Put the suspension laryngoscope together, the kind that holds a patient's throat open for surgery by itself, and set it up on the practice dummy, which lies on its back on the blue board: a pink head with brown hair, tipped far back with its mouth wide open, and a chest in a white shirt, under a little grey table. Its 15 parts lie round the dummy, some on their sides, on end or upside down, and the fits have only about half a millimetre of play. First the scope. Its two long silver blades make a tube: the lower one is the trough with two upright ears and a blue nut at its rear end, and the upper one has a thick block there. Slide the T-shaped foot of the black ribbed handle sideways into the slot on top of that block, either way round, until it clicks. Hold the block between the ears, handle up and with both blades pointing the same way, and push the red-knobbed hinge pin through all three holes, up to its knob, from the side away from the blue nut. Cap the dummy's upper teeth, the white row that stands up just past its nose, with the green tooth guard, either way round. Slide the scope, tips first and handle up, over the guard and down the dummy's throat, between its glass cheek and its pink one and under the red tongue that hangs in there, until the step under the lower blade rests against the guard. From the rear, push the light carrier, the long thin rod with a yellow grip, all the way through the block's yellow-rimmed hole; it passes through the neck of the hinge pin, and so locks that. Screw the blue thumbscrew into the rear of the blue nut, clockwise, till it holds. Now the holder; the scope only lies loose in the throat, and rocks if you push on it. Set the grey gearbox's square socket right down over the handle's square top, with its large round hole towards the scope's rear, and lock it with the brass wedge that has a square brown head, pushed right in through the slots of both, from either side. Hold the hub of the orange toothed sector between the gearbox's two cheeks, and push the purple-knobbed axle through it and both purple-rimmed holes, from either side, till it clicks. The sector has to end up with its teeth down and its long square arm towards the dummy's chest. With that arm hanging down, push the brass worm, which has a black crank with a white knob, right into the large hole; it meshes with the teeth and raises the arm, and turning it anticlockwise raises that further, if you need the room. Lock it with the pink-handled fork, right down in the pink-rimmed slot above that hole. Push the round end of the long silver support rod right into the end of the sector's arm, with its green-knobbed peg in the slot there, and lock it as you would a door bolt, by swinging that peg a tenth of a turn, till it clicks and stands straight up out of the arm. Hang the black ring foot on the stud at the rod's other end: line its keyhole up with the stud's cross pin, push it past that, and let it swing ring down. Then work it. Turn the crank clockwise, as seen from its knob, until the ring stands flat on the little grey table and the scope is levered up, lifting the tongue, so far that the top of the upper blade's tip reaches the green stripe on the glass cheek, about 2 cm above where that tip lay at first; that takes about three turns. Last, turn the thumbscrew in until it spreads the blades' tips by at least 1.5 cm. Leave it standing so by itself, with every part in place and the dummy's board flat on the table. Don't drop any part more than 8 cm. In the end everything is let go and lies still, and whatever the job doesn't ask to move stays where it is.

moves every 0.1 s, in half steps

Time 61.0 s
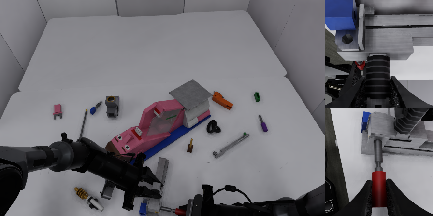C551 R511663293435570528519480596015 L497652304577562484519502598024

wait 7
R494498502 L500498500
R492498501
R488498503 L502498500
R488496503502500502490 L502498498
R492498501502504504490 L502500500
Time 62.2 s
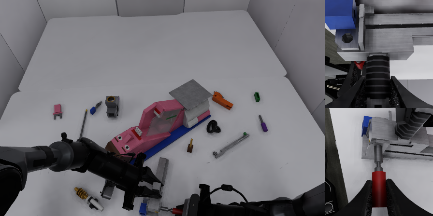C551 R509662294435570528519480596015 L497651304577562484519502598024

R496498500502506504490
R496496502500502500490 L500500498
R500494502500498494490
R502494504500494496490 L500498498
R504496504502490500490 L500496498
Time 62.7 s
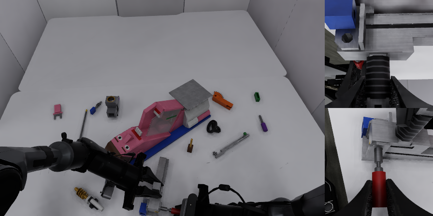C551 R508662294436571528519480596015 L497651304577562484519502598024

R502498502502494506490 L502498500
R502500498503498512490 L502500502
R500500498501502508490 L500500500
R502496498500504500490
R504496498
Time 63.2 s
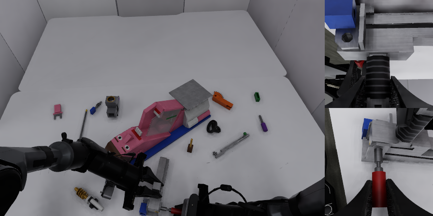C551 R508663294434569528519480596015 L497651304577562484519502598024

R506498498 L498502500
R506500498
R506500498
R506500498
R506500498
R506500498
R506500498
R506500498
R506500498
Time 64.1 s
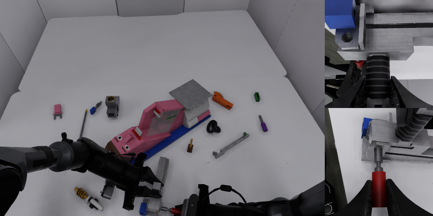C551 R508663294434570528520480596015 L497651304577562484519502598024

R506500498
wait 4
R494500502
R488500503
R486500503
R481498507
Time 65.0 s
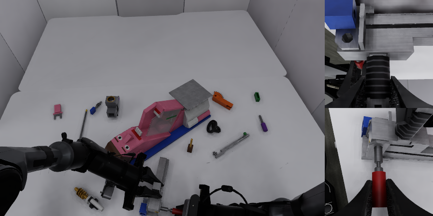C551 R509663294434570528520480596015 L497651304577562484519502598024

R475498506
R477500506
R475500506
R475500506
R475498506
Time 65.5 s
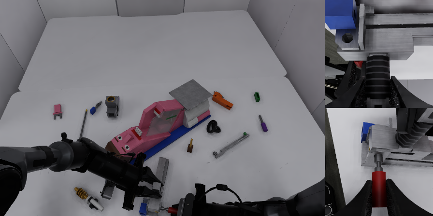C551 R506662294434570528520480596015 L497651304577562484519502598024

R475500506
R473500508
R475500506
R475498506
R475498506
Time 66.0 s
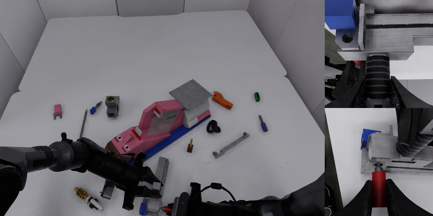C551 R503662295434570528519480596015 L497651304577562484519502598024

R477500506
R481500507
R486500505
R488500505
R490500503
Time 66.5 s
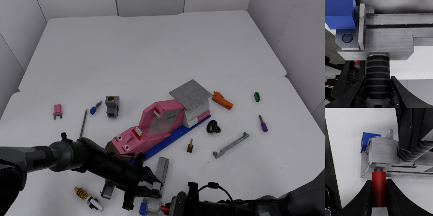C551 R502663295434570528519480596015 L497651304577562484519502598024

R490500503
R492500503
R494500504
R498498502
hold
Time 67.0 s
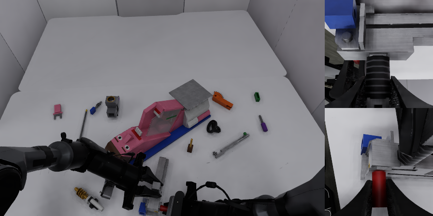C551 R501663296434570528519480596015 L497651304577562484518502598024

hold
R500500502500500500514
R498500502500500500514
R500500500500500500510
hold
R504502498
R504502498
R504502498
R502502498
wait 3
L500500502
L498500502500496500490
hold
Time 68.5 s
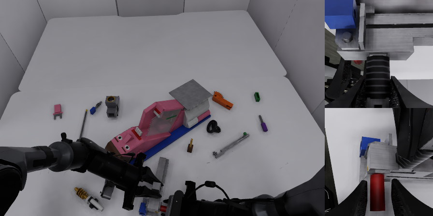C551 R500662296434570528519479596027 L497651304577562484518502598024

L498500502500494500490
L498500504
L498500504
L498498506
L498498506
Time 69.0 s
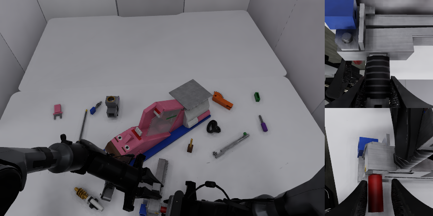C551 R500662296434570528519480596027 L497652303577561485516504599024

L498498506
L498498506
L500498504
L500500504
hold
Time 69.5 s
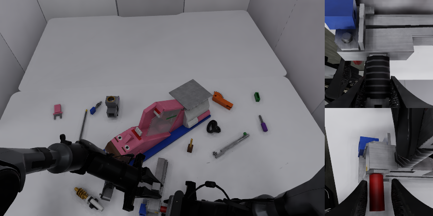C551 R500662296434570528519480596027 L497652304577562486516503599024

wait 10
L500500500500502500490
hold
hold
hold
hold
hold
L500498500500504500490
L500500500
L502500498500506500490
L502500496498506500490
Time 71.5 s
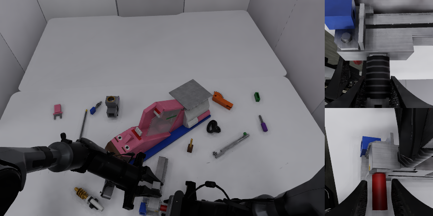C551 R500662296434570528519480596027 L497651304577562485518501598024

L500500496
L500500496
hold
hold
L500500498498500500514
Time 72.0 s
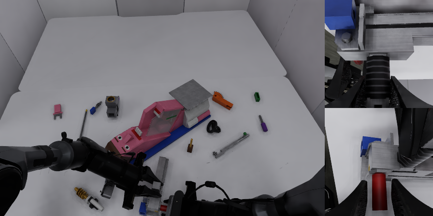C551 R500662296434570528519480596027 L497651304577562484519502598024

L500500498498500500514
L500500498500500500511
hold
L498506502
L498504502
L498504502
L498504502
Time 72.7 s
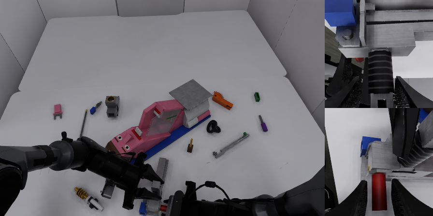C551 R500662296434570528519480596027 L497651304577561483520502598036

L498504500
hold
hold
hold
hold
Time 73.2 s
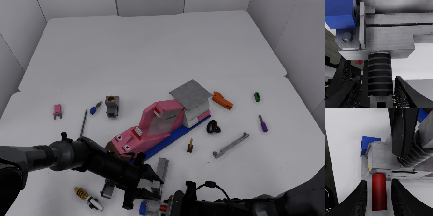C551 R500662296434570528519480596027 L497651304577562484519502598036

hold
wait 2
R523480492 L502498500500500500514
R543460485500502498500 L502498500500500500514
R543460485 L502500500500500500507
R527460520498510500500 L483488507
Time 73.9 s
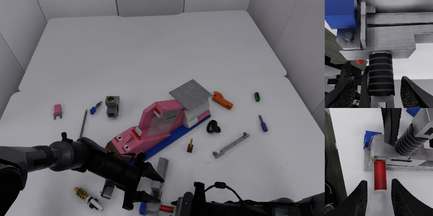C551 R506658294435571528520480596027 L497651304577562484519502598049

R512458551498518500500 L465476511
R504450573498524502500 L451466514502500502500
R496458556500518504500 L461474509
R495460562500520504500 L467472509510502503500
R498460572498522504500 L467468511518502503500
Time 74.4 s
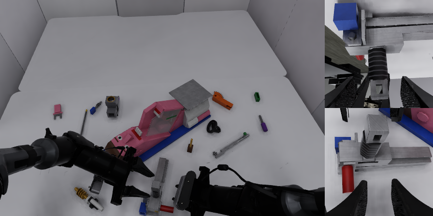C551 R508652304441573535532482593027 L490646306576564487519498598049

R499454586498526504500 L461464513524504504500
R497462564500520506500 L469476508518504503500
R501464564500518504513 L474482504518504503500
R504462573500520504513 L474482502522504504500
R507458587498526504507 L471478506528504506500
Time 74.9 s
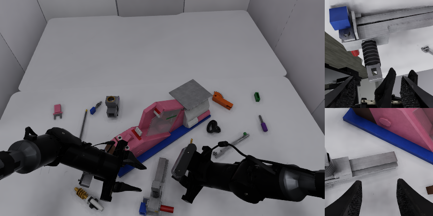C551 R509647319446573542546484587039 L485640308575566496520483596049

R505468565500518504500 L477486506522504506500
R509474563498518502500 L477486508521502508500
R517478569496520502500 L475484508523502508500
R522474584496524502500 L471480508527502508500
R515480563498518502500 L477486506521502508500
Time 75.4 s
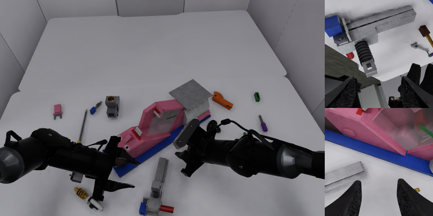C551 R513642333452574548558485580039 L481635309573568506523468592049

R517482562498520504500 L477486506521504508500
R523482568496522504500 L475484508523504508500
R530478581496526504500 L473480508527504510500
R521482562498518502500 L477488506521502508500
R525484560498518502500 L477488506521502510500
